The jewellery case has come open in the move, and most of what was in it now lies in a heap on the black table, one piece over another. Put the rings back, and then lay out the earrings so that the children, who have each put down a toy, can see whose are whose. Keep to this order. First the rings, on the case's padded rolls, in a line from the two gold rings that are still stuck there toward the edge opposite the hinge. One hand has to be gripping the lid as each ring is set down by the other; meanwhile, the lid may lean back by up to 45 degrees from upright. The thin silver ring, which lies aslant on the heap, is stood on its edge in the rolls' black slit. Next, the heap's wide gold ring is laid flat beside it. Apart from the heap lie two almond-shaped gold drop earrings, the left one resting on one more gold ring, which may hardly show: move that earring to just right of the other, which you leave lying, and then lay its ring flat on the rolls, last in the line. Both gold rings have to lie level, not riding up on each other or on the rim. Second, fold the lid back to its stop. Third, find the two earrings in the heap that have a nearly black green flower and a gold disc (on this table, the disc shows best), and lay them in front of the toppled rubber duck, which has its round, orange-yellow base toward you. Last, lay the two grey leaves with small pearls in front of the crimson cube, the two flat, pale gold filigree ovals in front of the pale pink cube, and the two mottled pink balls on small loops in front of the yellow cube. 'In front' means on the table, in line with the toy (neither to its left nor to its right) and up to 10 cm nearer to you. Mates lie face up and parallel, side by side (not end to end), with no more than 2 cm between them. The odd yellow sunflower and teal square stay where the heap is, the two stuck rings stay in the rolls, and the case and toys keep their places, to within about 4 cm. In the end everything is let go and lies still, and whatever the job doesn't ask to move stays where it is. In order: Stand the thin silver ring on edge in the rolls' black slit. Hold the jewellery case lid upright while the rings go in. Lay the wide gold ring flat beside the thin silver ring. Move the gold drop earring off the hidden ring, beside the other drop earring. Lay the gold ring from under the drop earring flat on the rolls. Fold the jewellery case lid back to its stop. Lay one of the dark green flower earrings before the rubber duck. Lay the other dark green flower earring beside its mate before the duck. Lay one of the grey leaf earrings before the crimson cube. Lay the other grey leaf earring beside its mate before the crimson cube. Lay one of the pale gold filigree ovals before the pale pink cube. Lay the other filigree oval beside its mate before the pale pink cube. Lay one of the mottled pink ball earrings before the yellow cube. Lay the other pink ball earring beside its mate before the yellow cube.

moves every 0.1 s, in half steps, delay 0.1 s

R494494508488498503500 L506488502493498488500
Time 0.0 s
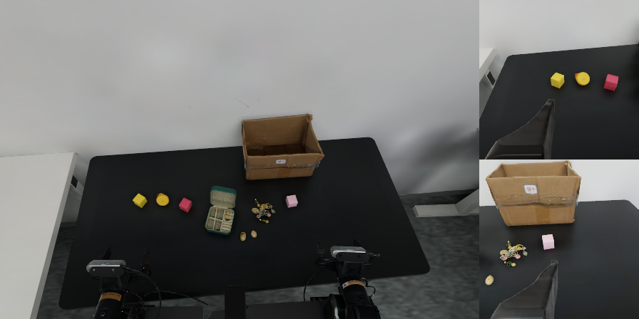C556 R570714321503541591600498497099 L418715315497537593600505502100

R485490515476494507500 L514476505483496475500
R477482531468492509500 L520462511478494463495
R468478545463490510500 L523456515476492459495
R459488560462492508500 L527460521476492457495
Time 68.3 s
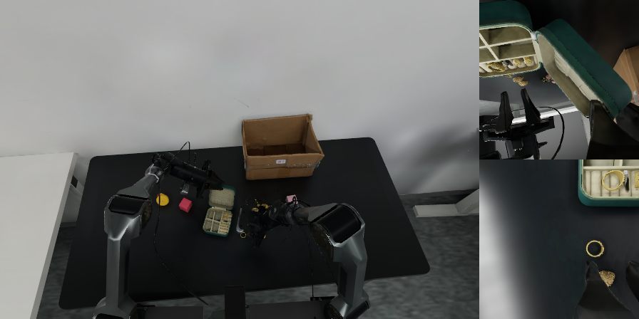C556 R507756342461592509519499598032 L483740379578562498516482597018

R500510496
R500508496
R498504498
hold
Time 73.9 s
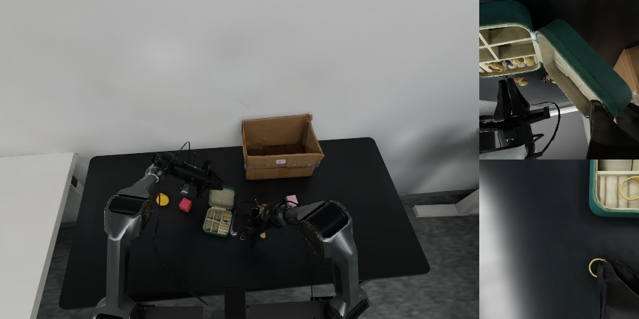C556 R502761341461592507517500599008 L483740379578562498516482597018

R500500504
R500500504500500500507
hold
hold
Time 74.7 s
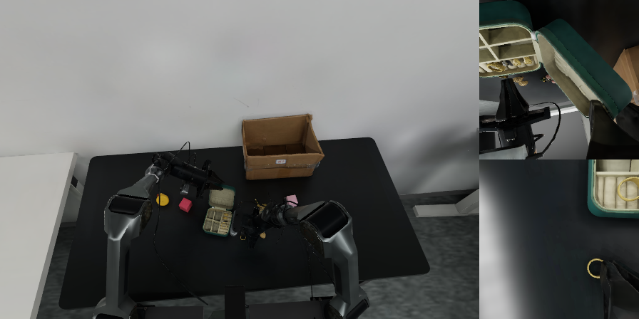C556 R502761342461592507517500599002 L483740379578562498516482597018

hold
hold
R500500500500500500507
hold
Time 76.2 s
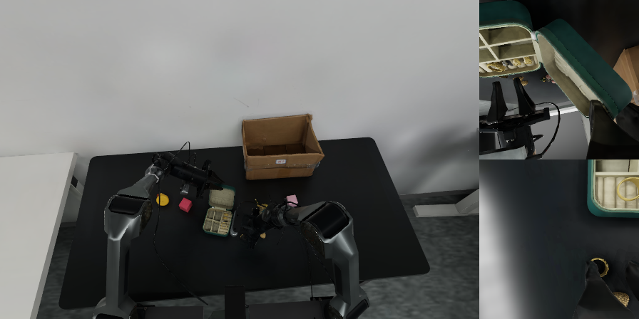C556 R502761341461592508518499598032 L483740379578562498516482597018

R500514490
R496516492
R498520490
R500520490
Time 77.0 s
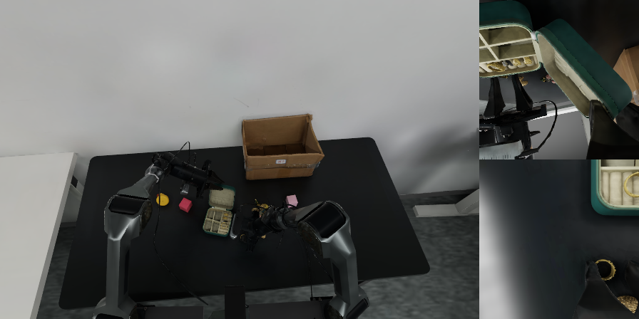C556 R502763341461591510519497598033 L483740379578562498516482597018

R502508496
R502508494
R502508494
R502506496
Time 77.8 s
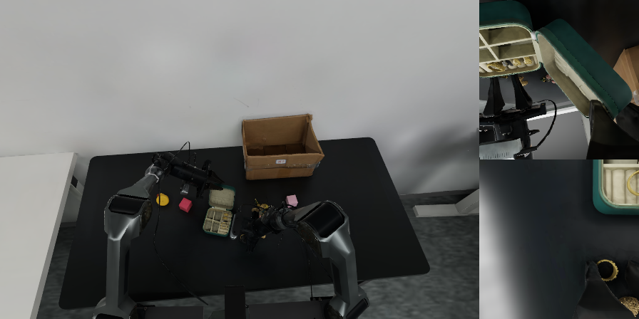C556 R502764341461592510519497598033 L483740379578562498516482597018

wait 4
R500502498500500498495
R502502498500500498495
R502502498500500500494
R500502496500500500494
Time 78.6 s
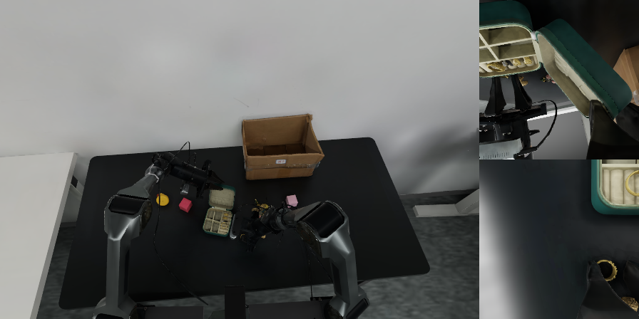C556 R502764341462592511519496598028 L483740379578562498516482597018

R500502494498500500494
R500502494498500500494
R500502492498500500494
R500500492498498500494
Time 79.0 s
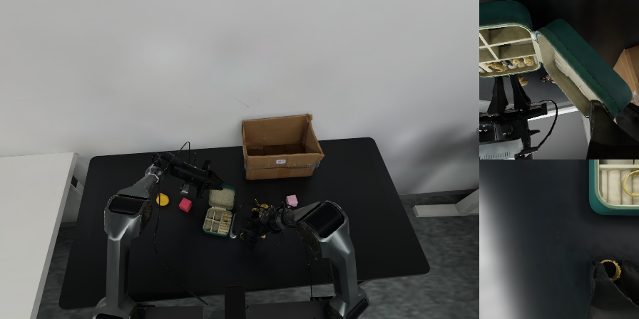C556 R502764341462592512520496598022 L483740379578562498516482597018

R500502492498498500494
R500502492498498500495
R500500492498498500495
R500502492498500500507
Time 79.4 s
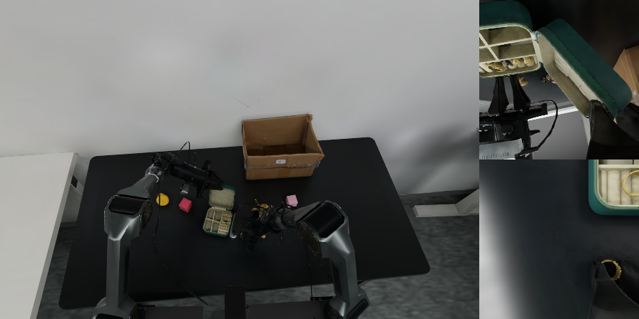C556 R502764342462592512520496598020 L483740379578562498516482597018

R500502492
R500500492
R500502492
R500502492
R502500494
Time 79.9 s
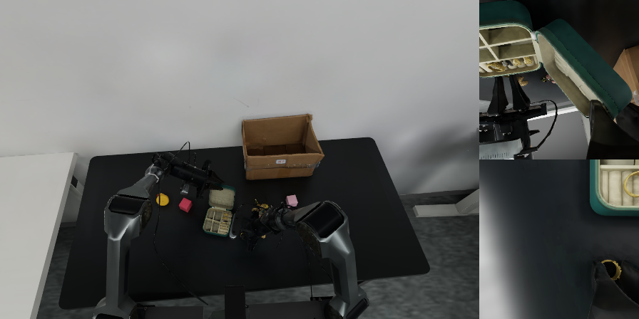C556 R502764341462592512520496598020 L483740379578562498516482597018

R502500494
R502500494
R502500496
hold
R500488498
R500478498
R500462500
R498448510500502502500
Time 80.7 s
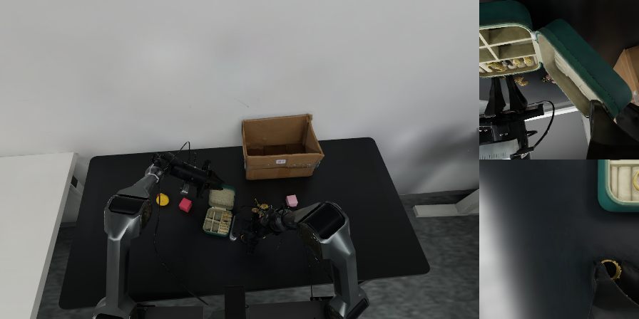C556 R502763339463592509519498598020 L483740379578562498516482597018

R491446518500512502500
R487450521500520502500
R479458527498530502500
R475460531498538502500
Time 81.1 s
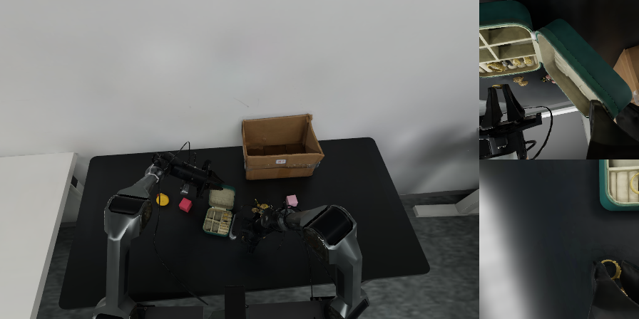C556 R503758337465593507524502597020 L483740379578562498516482597018

R472464533498542502500
R472466533500542502500
R470468535502540502500
R470470535502540502500
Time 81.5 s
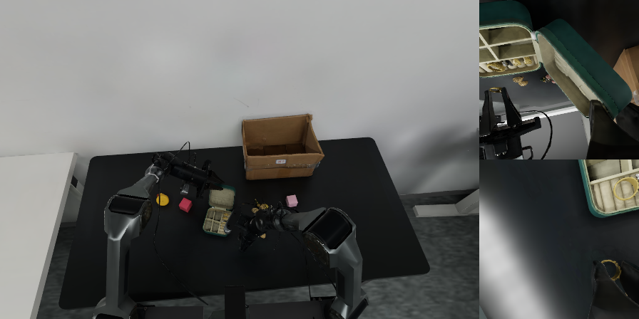C556 R500756337469595509544506590020 L483740379578562498516482597018

R470472535504538500500
R470474533506538500500
R470478533508538500500
R471480531510538500500
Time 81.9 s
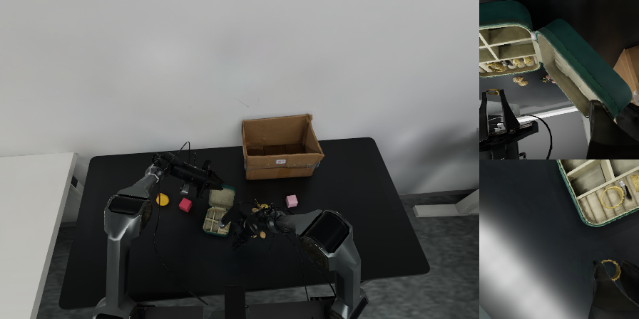C556 R498755338475596512561506579020 L483740379578562498516482597018

R469482531510538502500
R469482531510538502500
R469482531512540503500
R467482531512540505500
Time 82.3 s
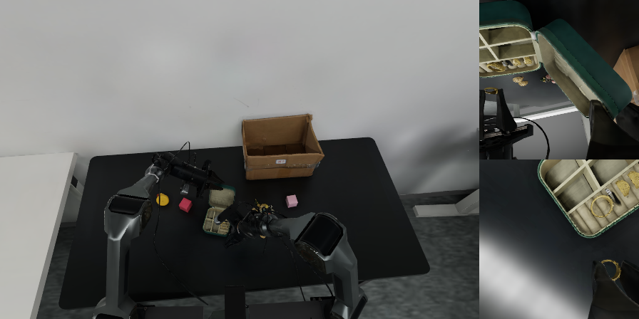C556 R495755339482596519576502565020 L483740379578562498516482597018

R467482529514542505500
R465482528514544505500
R463482528516546507500
R463482528518546507500
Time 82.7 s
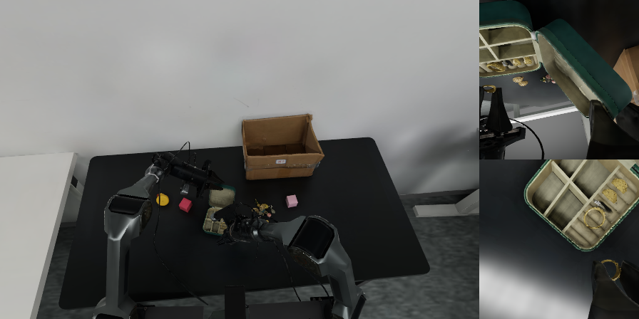C556 R492755340489596527589497546020 L483740379578562498516482597018

R463482526520548507500
R463482526520548509500
R465482526518546509500
R465484524516544509500
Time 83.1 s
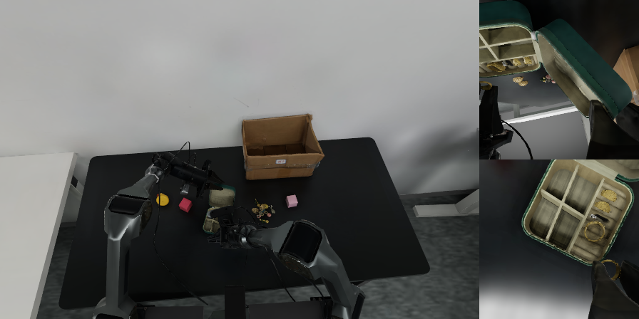C556 R489755341498593537597494522020 L483740379578562498516482597018

R469484523512536509500
R469486521510534508500
R469486521508536508500
R471486519508532508500
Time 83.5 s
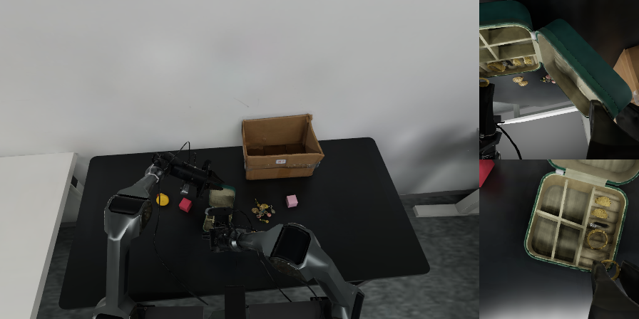C556 R486756342505591541600493502020 L483740379578562498516482597018

R477486515506522508500
R481486513504512508500
R483486515502506508500
R481484515502504508500
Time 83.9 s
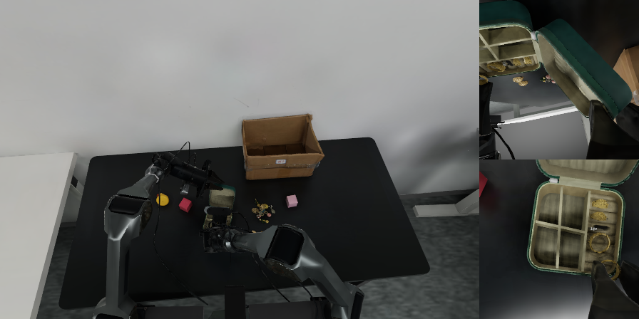C556 R485756343510590542599493491020 L483740379578562498516482597018

R483484515504504508500
R483484515504502508500
R487488513502502506500
R492490510
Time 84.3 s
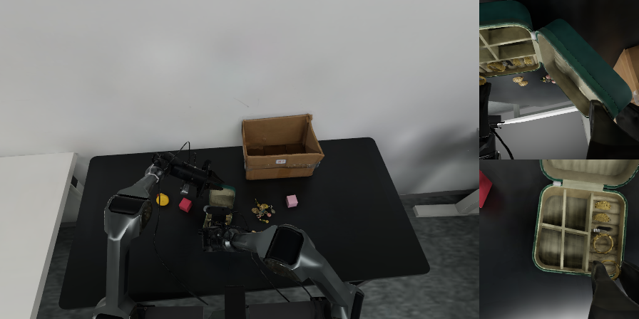C556 R483755343509590542599495490020 L483740379578562498516482597018

R494494506
R498498504
R500498504
hold
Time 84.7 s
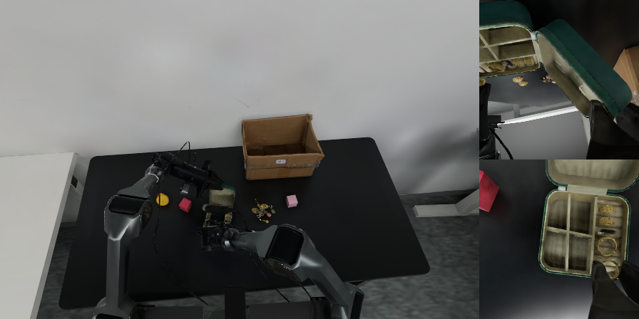C556 R482754344508590543599496490020 L483740379578562498516482597018

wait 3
R498502500
R498506500
R500512500
R502514500
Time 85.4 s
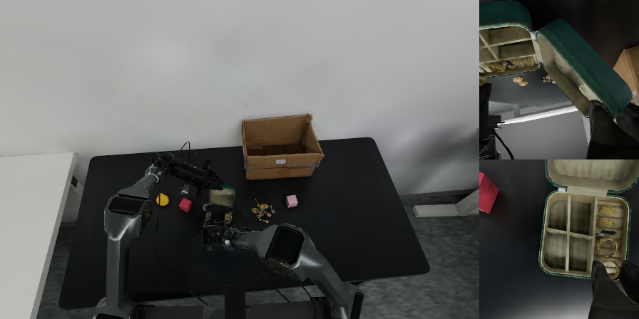C556 R482754344507590542599497489020 L483740379578562498516482597018

R504518500
R506522500
R508520500
R508516500
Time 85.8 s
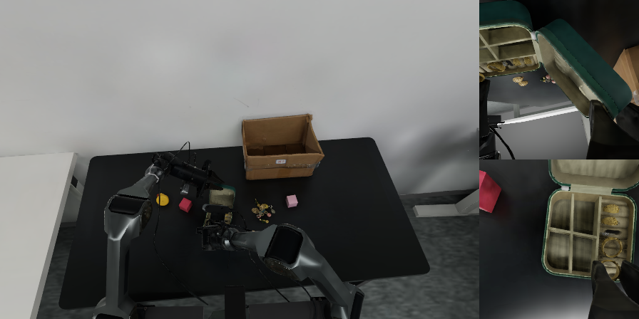C556 R481755344506590542599499489020 L483740379578562498516482597018

R508512500
R508510498
R508510498
R508510498
R508510498
R506508498
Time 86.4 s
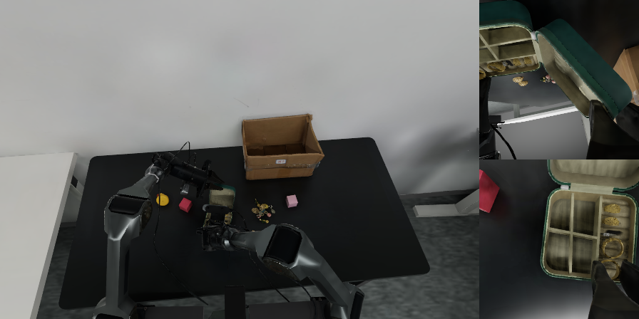C556 R482756344506590543599498490020 L483740379578562498516482597018

R504504498
hold
hold
hold
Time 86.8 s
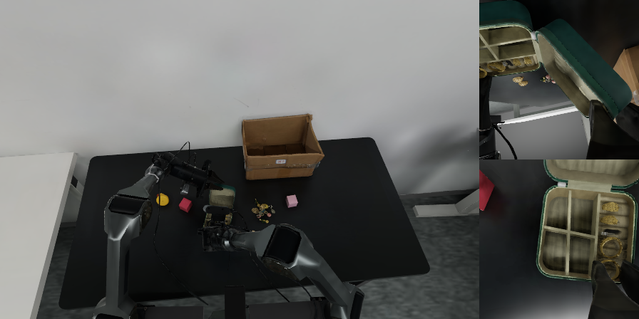C556 R482757344507590542599497490020 L483740379578562498516482597018

hold
R502500500
R502502500
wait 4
R502500500500500500514
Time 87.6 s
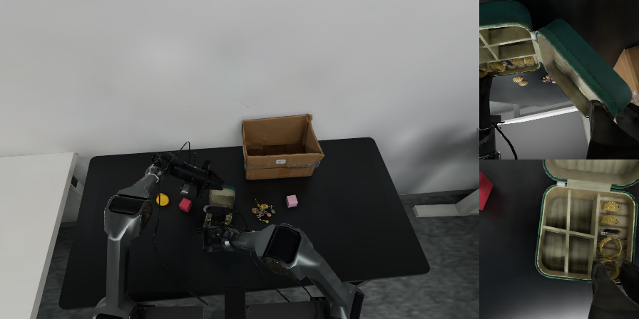C556 R483757344507590542599497490020 L483740379578562498516482597018

R502500500500500500506
hold
R504500500
hold
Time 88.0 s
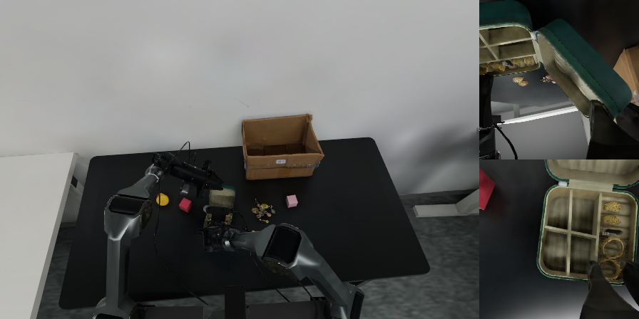C556 R482758344506590543600498490027 L483740379578562498516482597018

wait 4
R502488500
R502478500
R502464496
R498454494
R499454482
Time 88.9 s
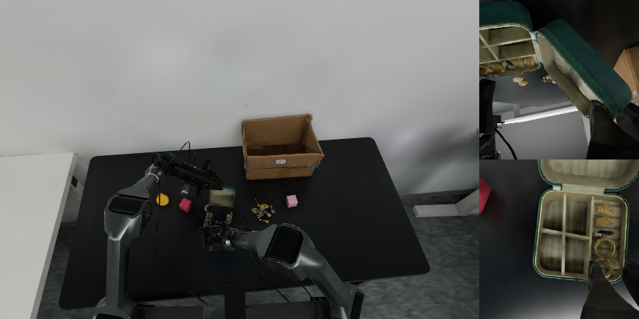C556 R484755344509590542599496488026 L483740379578562498516482597018

R497456472
R495472476
R491484482
R490492490
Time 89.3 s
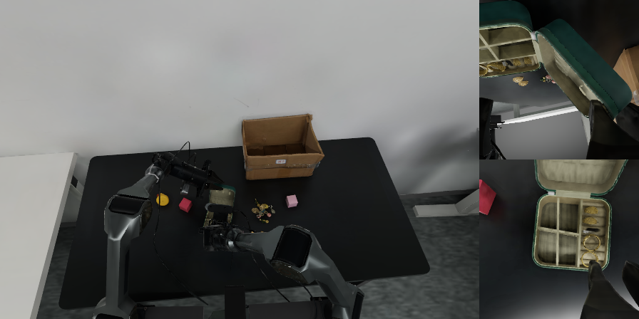C556 R485749342509590543599496488026 L483740379578562498516482597018

R492494492
R492494494
R490494494
R490494496
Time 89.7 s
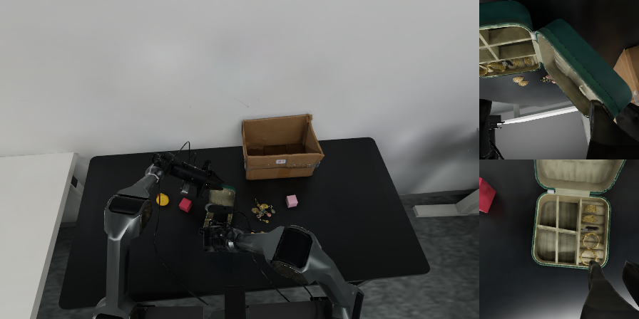C556 R485749341509590542599496488026 L483740379578562498516482597018

R492496496
R494498498
R496500500
hold
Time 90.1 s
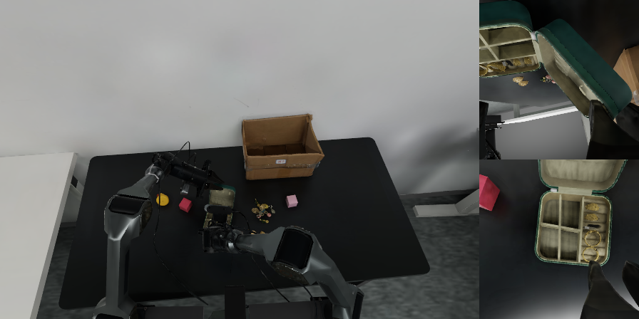C556 R484748341508590543599497489026 L483740379578562498516482597018

hold
hold
hold
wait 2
R524490497500498500500 L500500500500500500522
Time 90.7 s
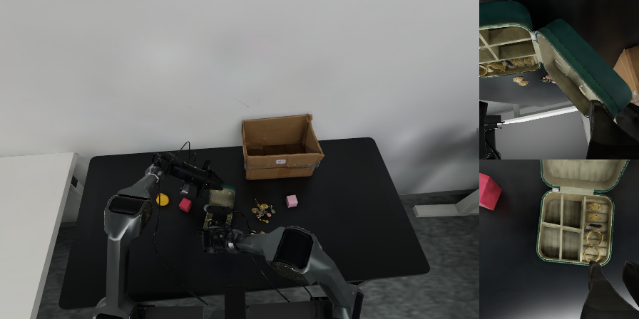C556 R484749341507590543599497489026 L483740379578562498516482597018

R548482492498496498500 L500502500500500500522
R568474491496494498500 L500500500500500500511
R578472494496492498500
R582472496496494498500
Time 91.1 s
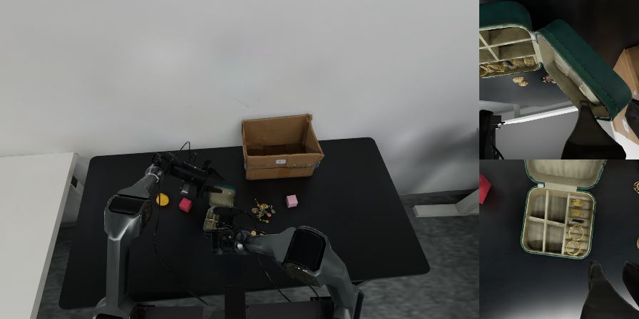C556 R491745338507591541600496493026 L483740379578562498517482597039

R582476496492492498500 L498508506506500510500
R584478496490490498500 L497514514513500519500
R586480496488490495500 L495518522519498525500
R586482498486488495500 L501516526523496527500
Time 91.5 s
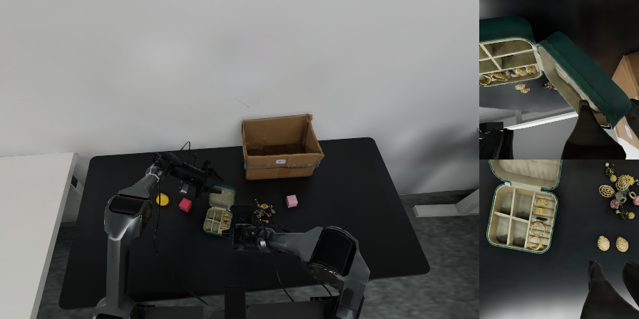C556 R504741337506592538600494497026 L482741379576565499518481596039

R586486500484486495500 L505510526523492527500
R578488502484486495500 L505508526521490525500
R580490500486486497500 L503512526523488527500
R582490500486488499500 L503516528525486527500
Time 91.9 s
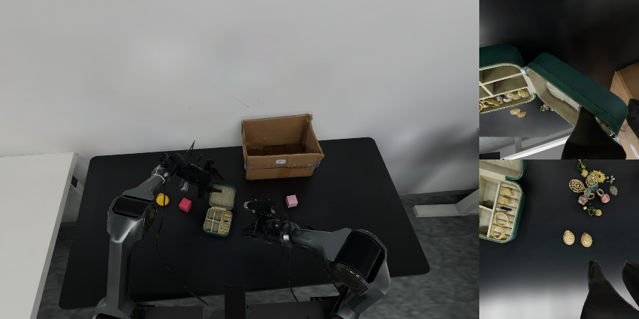C556 R518738337507595531599491505026 L482745382565576507521473594039

R574492501488490499500 L503514528523486525500
R574490501490492502500 L501516530523486523500
R578490502492492504500 L501516530523486523500
R574490501494494506500 L501514528523486521500
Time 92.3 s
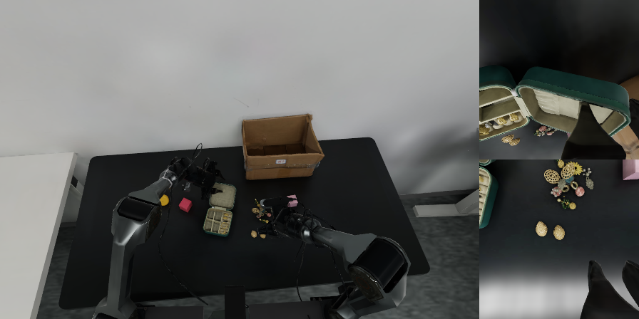C556 R533736337505597524599492512026 L482750385551584519521466592039

R574490501496496506500 L501510524519488517500
R576490501498498508500 L501508520517490515500
R570490501498498508500 L501504518515490513500
R572490503502500506500 L501506518516490511500
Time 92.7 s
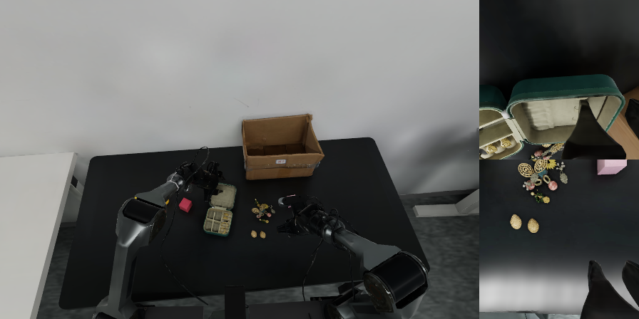C556 R545734337502598522599494515026 L482753387542586528520461590039

R576488503504502506500 L501508518516490511500
R572490503504502506500 L501508518514492509500
R574490503508502506500 L501504514510494504500
R578488504510504504500 L502502510506496502500
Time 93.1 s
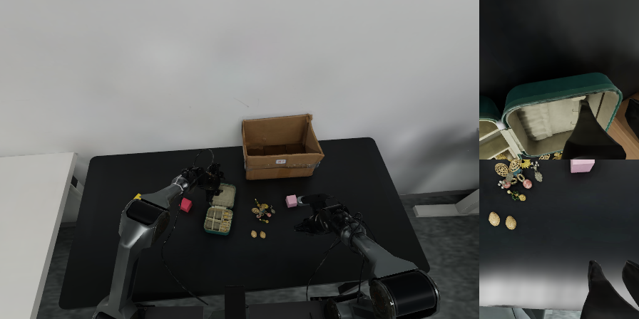C556 R557732337499598522599498514026 L482755389535587534519457588039

R572488505510504504500 L502500508
R570488505510504502500 L504500508
R570490505512504501500 L504500508
R550492504508504500500 L504500508
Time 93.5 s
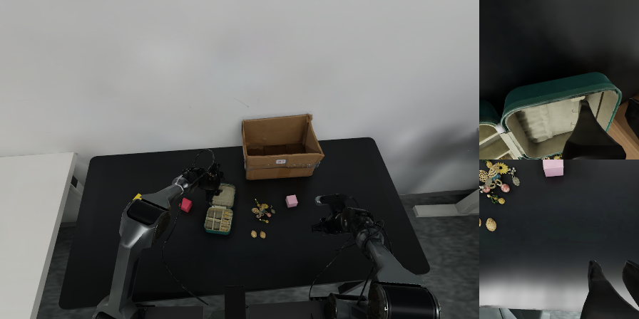C556 R569731337497596526599500512026 L481756389534587535519457588039

R526496505 L502492504
R510498504 L498484500
R504498504 L492470492
R504498504 L489460487
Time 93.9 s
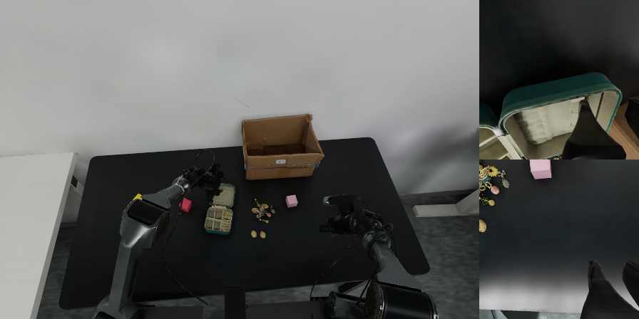C556 R575730337497596529599499511026 L481756389533587536519456588039

R504498504 L487456487
R504498504 L490468492
R502498504 L490474490
R502498504 L488476489
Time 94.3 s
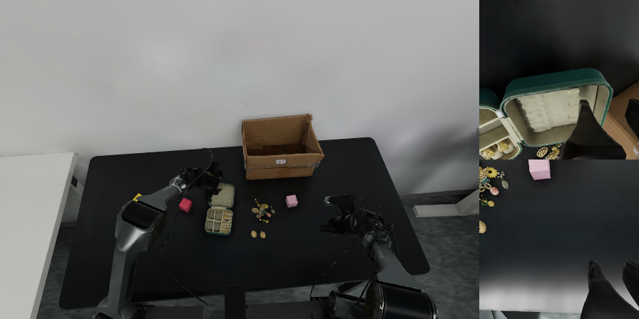C556 R575730337497596529599500511026 L480751388534586538519454587039

L489476487
L488476489
L488476489
L488476489
